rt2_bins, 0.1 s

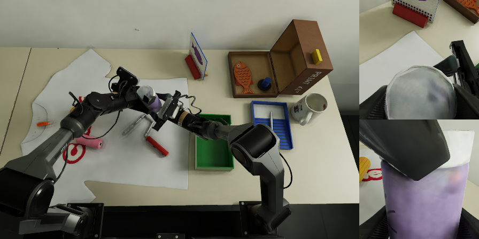R 393 74 114, 55 82 -17, 84 -52 16, 62. L 390 90 183, 53 -54 -65, -64 -76 11, 63. Camera 2 -1 874, 39 -3 -92, -2 -100 3

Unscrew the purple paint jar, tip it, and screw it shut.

0 128 128 128 128 128 128 135 128 128 128 128 131 141 134
